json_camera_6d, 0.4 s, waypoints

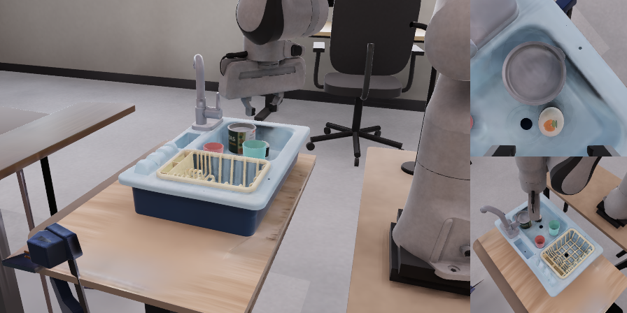R 59 -105 937, -1 92 40, 86 -19 46, 47. Camera 384, 0 -92 -39
{"arm": {"position": [0.059, -0.105, 0.937], "rotation": [-0.502, -0.346, 0.793, 0.865, -0.192, 0.464], "gripper": 0.047}}

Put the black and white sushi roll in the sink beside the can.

{"arm": {"position": [0.060, -0.127, 0.926], "rotation": [-0.503, -0.341, 0.795, 0.864, -0.197, 0.462], "gripper": 0.047}}
